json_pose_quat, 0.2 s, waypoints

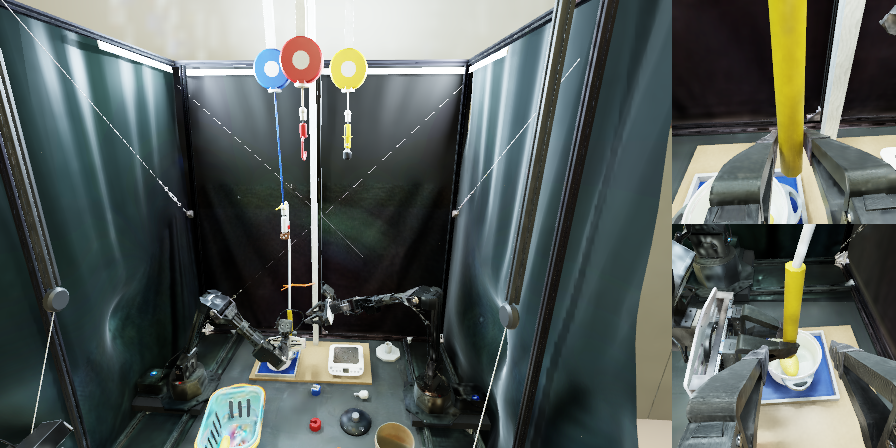R 195 24 259, 0 96 -29, 100 0 1, 48. L 193 99 181, 99 1 -10, 1 -100 3, 16. Camera -999 -168 1026, 96 6 -28, 6 -100 1
{"right": {"position": [0.195, 0.024, 0.259], "rotation": [0.420, -0.565, -0.571, -0.423], "gripper": 0.048}, "left": {"position": [0.193, 0.099, 0.181], "rotation": [0.008, 0.743, 0.013, 0.670], "gripper": 0.016}}

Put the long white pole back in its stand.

{"left": {"position": [0.188, 0.100, 0.173], "rotation": [0.006, 0.743, 0.009, 0.669], "gripper": 0.000}}
